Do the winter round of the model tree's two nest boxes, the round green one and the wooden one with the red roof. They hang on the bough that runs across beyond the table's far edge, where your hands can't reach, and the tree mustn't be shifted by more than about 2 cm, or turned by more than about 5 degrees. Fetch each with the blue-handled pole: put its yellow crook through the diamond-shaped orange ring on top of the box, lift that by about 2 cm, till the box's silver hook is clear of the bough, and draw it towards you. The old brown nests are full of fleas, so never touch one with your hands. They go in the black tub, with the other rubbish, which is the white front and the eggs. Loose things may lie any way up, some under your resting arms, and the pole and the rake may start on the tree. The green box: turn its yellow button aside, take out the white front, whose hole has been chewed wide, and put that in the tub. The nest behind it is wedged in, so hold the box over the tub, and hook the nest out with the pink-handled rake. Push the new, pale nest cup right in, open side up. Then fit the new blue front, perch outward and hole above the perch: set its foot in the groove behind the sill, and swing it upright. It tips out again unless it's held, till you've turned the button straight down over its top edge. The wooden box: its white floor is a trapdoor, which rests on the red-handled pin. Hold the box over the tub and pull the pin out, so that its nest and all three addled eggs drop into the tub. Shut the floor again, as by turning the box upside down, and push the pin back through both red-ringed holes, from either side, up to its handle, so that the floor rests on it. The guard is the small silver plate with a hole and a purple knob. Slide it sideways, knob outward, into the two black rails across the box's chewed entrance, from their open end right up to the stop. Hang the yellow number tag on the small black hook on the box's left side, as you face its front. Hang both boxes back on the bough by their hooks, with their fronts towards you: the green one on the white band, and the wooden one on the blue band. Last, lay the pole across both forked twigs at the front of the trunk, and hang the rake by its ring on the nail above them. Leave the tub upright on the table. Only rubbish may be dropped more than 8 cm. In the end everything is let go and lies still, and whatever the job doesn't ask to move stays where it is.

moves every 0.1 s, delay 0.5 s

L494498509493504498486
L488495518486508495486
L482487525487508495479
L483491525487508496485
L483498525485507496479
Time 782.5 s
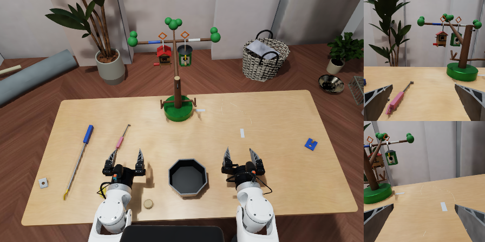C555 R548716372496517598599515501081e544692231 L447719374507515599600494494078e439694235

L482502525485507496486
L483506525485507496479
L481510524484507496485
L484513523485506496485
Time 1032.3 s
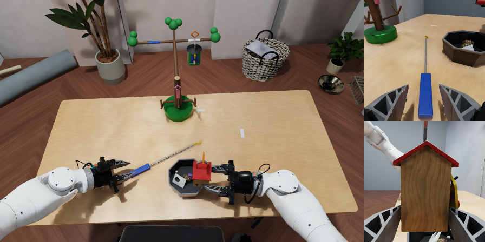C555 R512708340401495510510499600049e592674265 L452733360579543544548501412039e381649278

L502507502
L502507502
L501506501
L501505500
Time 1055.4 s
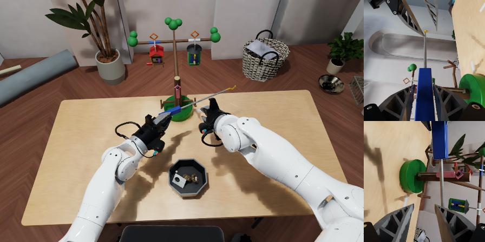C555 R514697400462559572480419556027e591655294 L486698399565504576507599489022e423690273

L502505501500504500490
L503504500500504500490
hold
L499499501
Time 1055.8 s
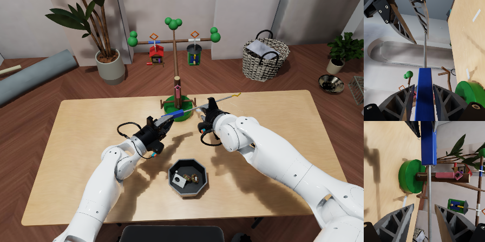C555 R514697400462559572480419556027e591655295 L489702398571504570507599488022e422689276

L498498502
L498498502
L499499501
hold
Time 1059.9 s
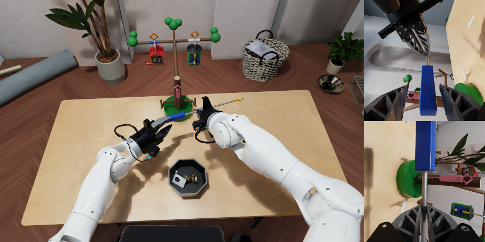C555 R510703408464558573482419555004e582658300 L484702394574503567507599488039e418688274

R492505514501505502496 L491502499
R493503512501504502496 L493502499
R494501513502505503496 L493502500
R493501511502504503496 L493503500
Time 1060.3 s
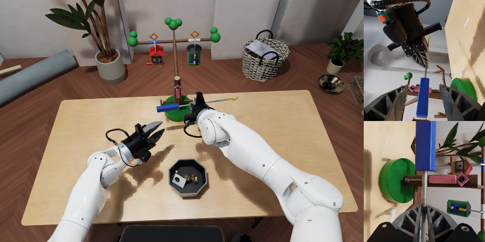C555 R502706418469551580495415553004e571662304 L478702391574503567507599488039e414688270

R495502508501503502496 L494503500
R496503507 L495502500
R496502505500502501496 L497501500
R499499503 L495501499
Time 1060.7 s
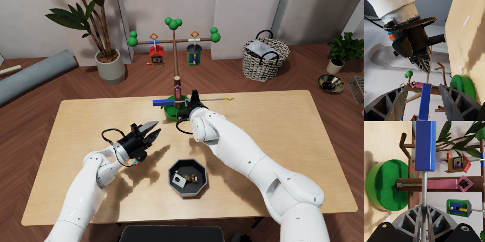C555 R499707423472548583501414550004e563664306 L475702391574503567507599487039e413687270

L493502499
L491502500
L493502500
L496502500
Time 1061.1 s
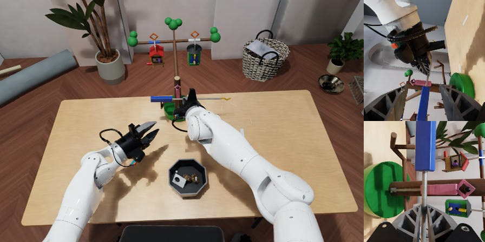C555 R498708426474547584504413550004e559664307 L474702391574503567507599487039e412687270

L499502499
L499502499
L499502500
L499502500
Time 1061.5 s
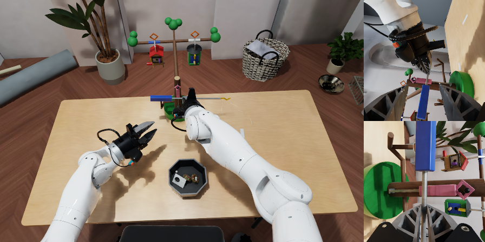C555 R498707426474547584504413550004e559664307 L471702391574503567507599487039e411686269

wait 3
R500507499
R499514499500499499496
R499512498
R500511498
R499511499
R499513498499500499496
R499508498
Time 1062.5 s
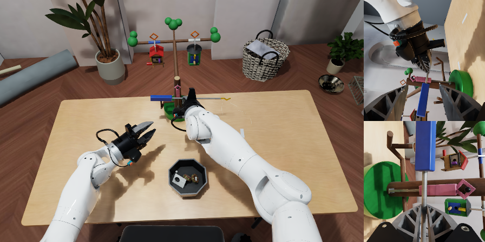C555 R498709426474547584504413550004e558664307 L471702391574503567507599487040e411686269

R499507499
R500509499
R500507499
R500507499
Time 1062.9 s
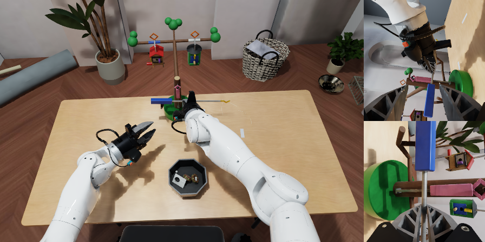C555 R498713426474548584504414550004e556665307 L471702391574504567507599487040e411686269

R499508499
R499507498
R499504498500499499518
R499503498500499499518
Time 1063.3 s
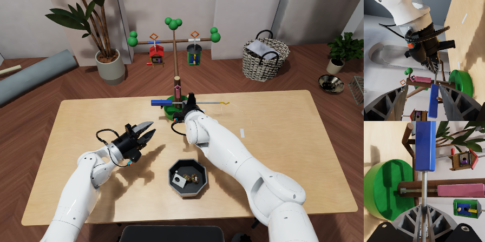C555 R498715426474548584504414551004e555666307 L471702391574504567507599487040e411686269

R500503499500499499513
R500503499
R500502499
hold
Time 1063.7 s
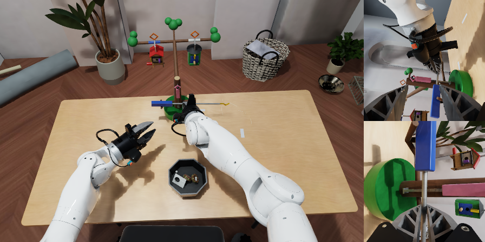C555 R498717426474548584504414550008e555666307 L471702391574504567507599487040e411686269

hold
hold
hold
hold
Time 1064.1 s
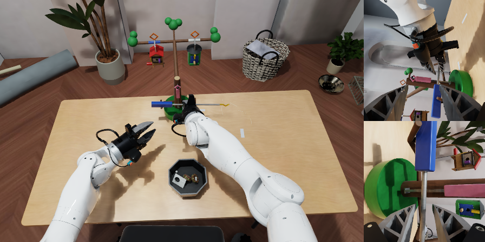C555 R498717426474548584503414550021e556666306 L471702391574504567507599487040e411686269

hold
R503494488
R507487477
R507484472
R505484473
R502490483
R503492486500500500513
R505491485500500500513
R504491486500500500507
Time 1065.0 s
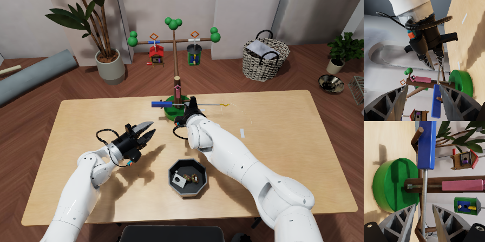C555 R500713418475548584502414550021e563667303 L471702391574504567507599487040e411686269

R502495491
R502496493500500501516
R503497493500500500516
R504496493500500500508
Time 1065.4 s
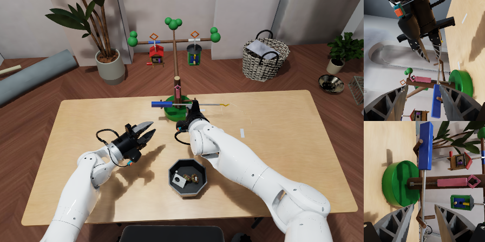C555 R502709411474548584502414550033e571667300 L471702391574504567507599487040e411686269

R502495494
R503497494
R503496494
R503497495
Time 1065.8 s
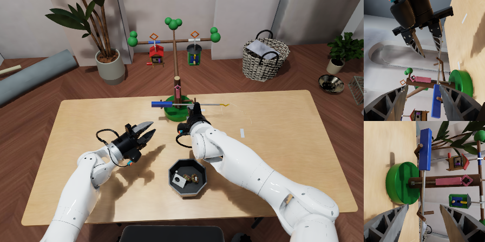C555 R503707407474548584502414550049e574667298 L471702391574504567507599487040e411686269

R502498498
hold
hold
hold
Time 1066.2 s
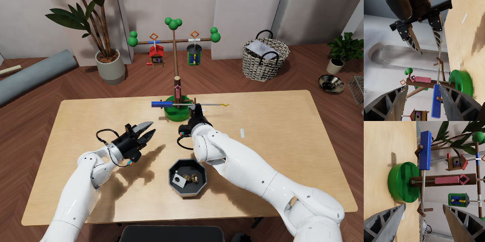C555 R503706405474548584502414550049e576667297 L471702391574504567507599487040e411686269

hold
hold
hold
hold
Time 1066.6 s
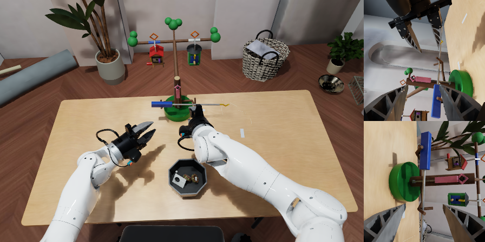C555 R503705404474548584502414550049e577667296 L471702391574504567507599487040e411686269

hold
hold
hold
hold
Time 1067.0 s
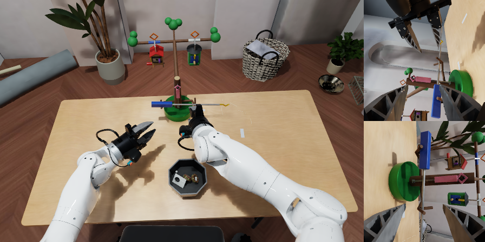C555 R504705404474548584502414550049e577667296 L471702391574504567507599487040e411686269

hold
hold
hold
hold
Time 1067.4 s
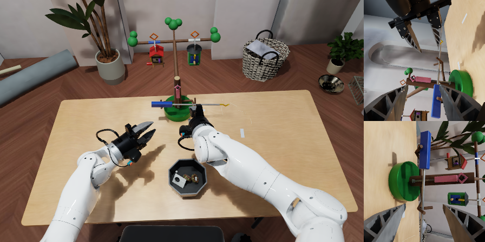C555 R504705404474548584502414550049e577667296 L471702391574504567507599487040e411686269

done
